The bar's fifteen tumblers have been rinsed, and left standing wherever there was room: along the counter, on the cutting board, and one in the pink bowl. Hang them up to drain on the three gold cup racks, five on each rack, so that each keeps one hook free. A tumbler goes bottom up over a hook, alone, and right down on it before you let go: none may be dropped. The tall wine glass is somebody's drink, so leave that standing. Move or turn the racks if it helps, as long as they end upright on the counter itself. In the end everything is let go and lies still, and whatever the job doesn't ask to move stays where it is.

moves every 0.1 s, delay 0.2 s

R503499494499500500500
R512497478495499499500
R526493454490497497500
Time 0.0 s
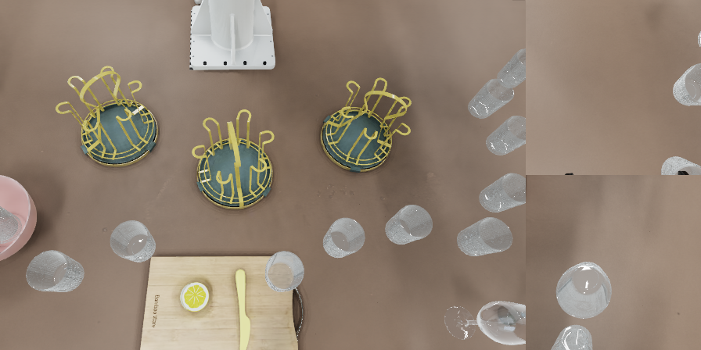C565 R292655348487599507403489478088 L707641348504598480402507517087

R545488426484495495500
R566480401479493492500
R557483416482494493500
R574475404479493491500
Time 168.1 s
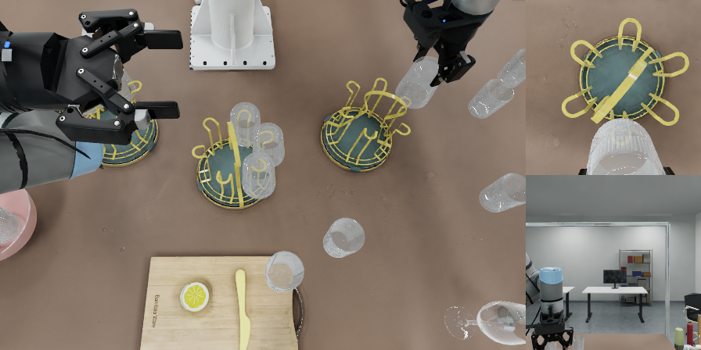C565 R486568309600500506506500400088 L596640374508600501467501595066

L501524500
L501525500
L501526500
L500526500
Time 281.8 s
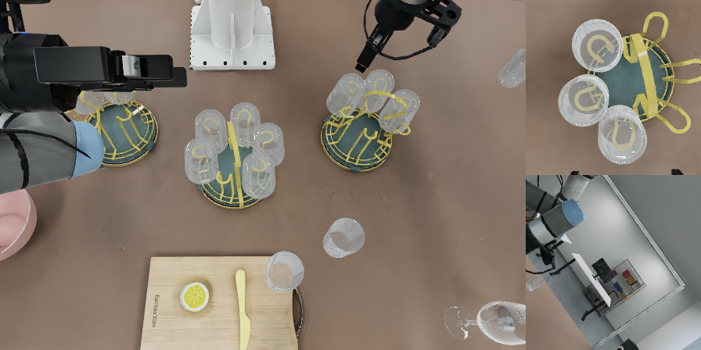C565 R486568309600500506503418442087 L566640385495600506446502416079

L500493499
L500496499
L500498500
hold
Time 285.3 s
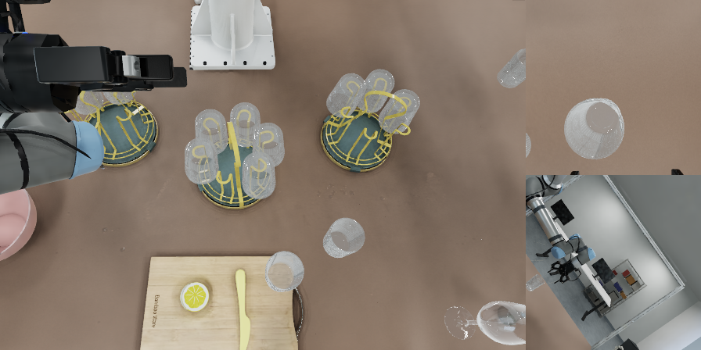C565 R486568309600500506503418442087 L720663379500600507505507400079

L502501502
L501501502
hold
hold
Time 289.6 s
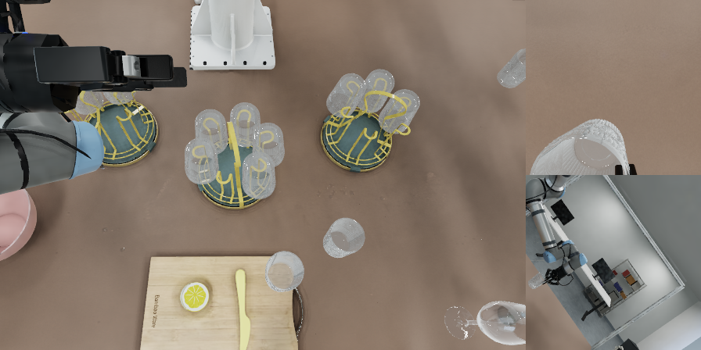C565 R486568309600500506503418442087 L725680380500600507506507400007

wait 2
L492495483497505501493
L467482439490519501493
L427460380479539502493
L431462388480537502493
L443469412484530502493
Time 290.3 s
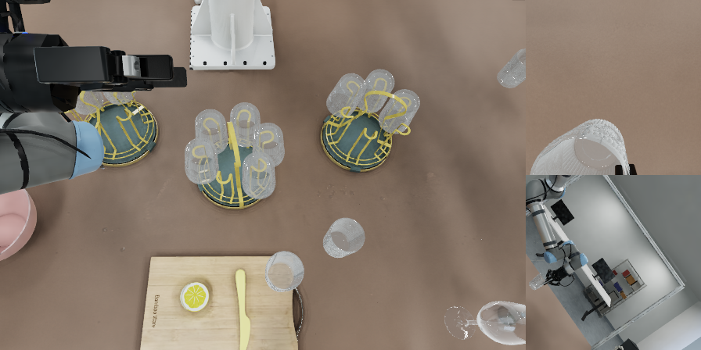C565 R486568309600500506503418442087 L721678371500600502497502400007

L410450384478542501493
L426459410482533501493
L375430371472552501493
L397442399477542501493
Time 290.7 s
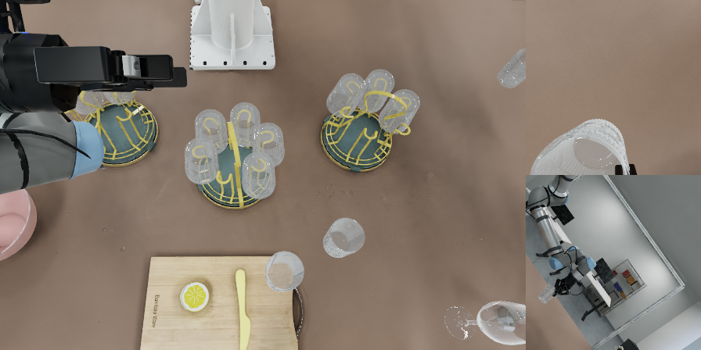C565 R486568309600500506503418442087 L703668344496599486466485407007

L419455425482532500493
L384433411475543500493
L407447433480533500493
L368422418472546500493
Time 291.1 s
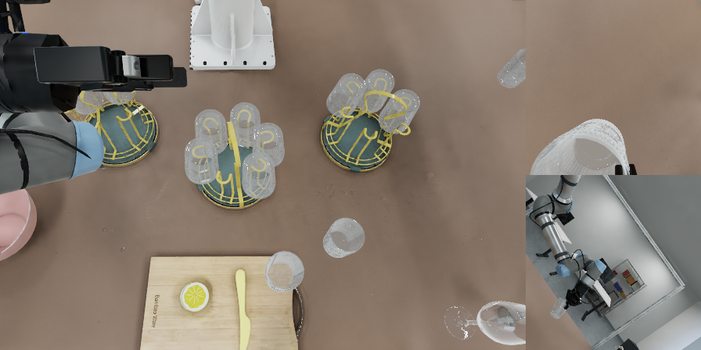C565 R486568309600500506503418442087 L677652318487594468435468431007

L395438439478536500493
L380428442475540499493
L411447460482529499493
L421453469484525499493
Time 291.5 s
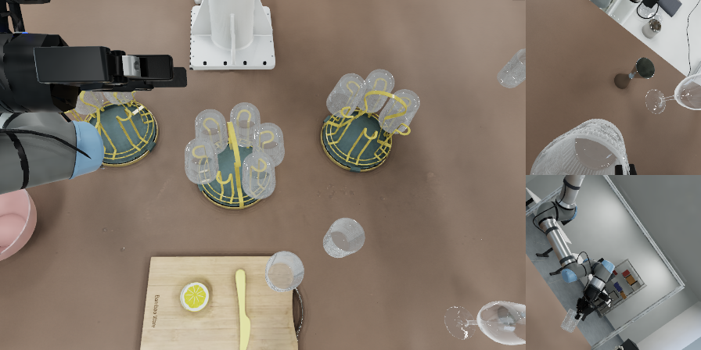C565 R486568309600500506503418442087 L653638302476587457419458460007

L446468481489517500493
L466480488493511500493
L480489494496506500493
L489495497498503500493
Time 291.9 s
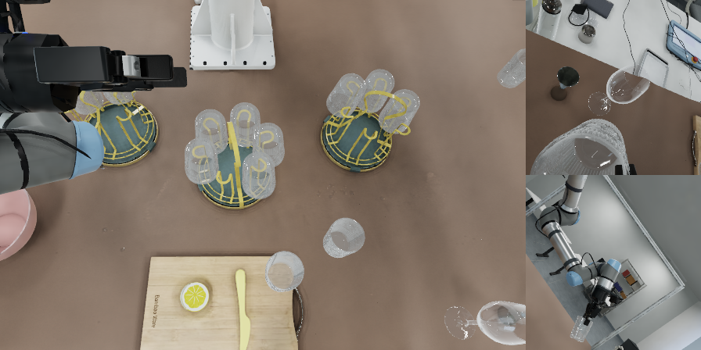C565 R486568309600500506503418442087 L635627295468582452413455482007

L494498499
L496499499
L497500499
hold
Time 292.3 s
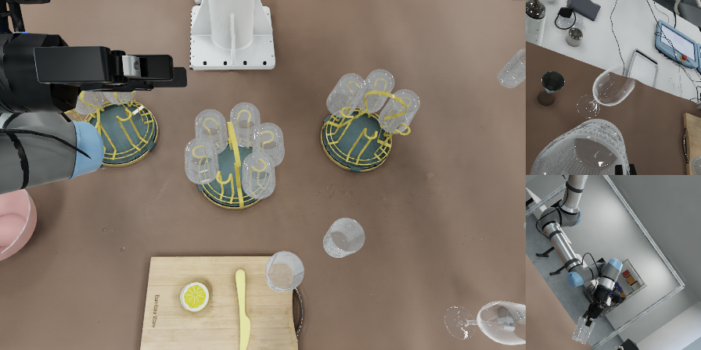C565 R486568309600500506503418442087 L634626295467581452412455484007

hold
hold
hold
hold
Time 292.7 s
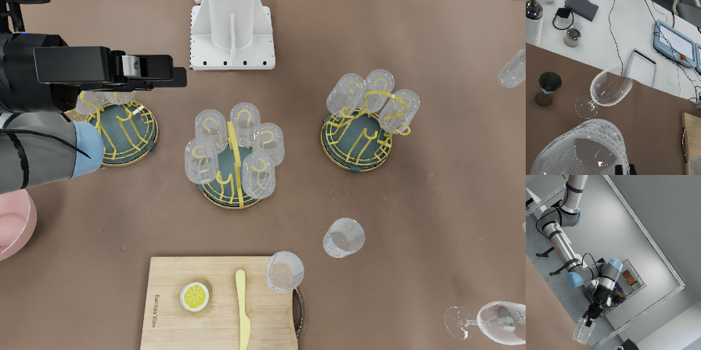C565 R486568309600500506503418442087 L633626294466581451412455485007

hold
L496499499499502500493
L483495494496506500493
L461489488491513500493
L433482482485521500493
L405473478479528501493
L378465479474535502493
L399470484478529502493
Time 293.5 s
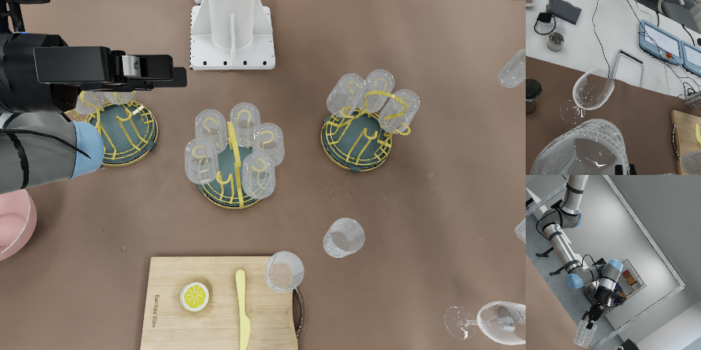C565 R486568309600500506503418442087 L622623291461577449411454500007

L383464490474533504493
L369457499470536506493
L393464502476530505493
L376456511471534507493
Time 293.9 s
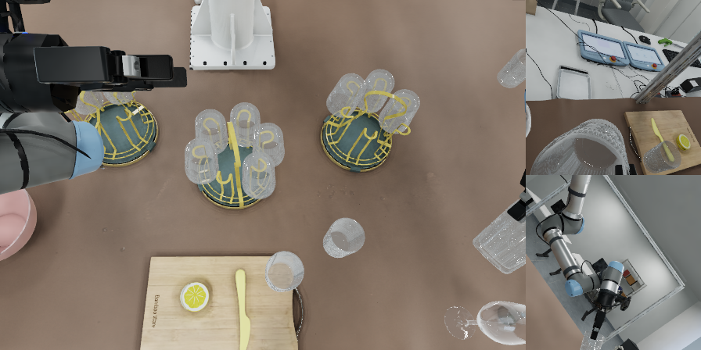C565 R486568309600500506503418442087 L594615287445565447417456533007

L365449523468536510493
L391458521474529509493
L381450532470532512493
L379445544468533515493
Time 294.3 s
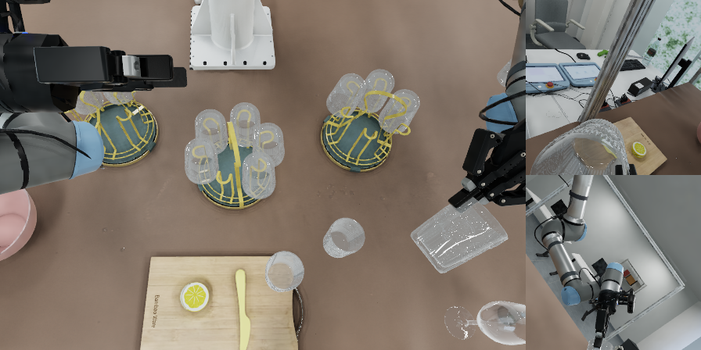C565 R486568309600500506503418442087 L564604289426548452434463565007

L405456537475527512493
L402451547473528515493
L406449553473527517493
L408447559472527518493
